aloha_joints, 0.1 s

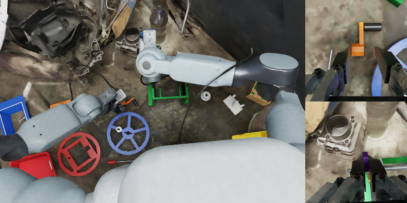R joints -6 74 -59 85 111 -5 70, 553 27 233, 56 0 -83, -5 -100 -3, 7. L joints 29 -37 55 -90 -44 27 5, 359 162 69, 23 -35 -91, -83 -56 0, 35. Camera 104 48 1194, 22 -2 -98, -9 -100 0
[0.510, -0.645, 0.966, -1.577, -0.768, 0.472, 0.079, 0.35, -0.112, 1.290, -1.029, 1.478, 1.933, -0.089, 1.214, 0.07]

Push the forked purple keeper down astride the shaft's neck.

[0.510, -0.645, 0.966, -1.577, -0.768, 0.472, 0.079, 0.34, -0.116, 1.282, -1.032, 1.495, 1.927, -0.080, 1.222, 0.00]
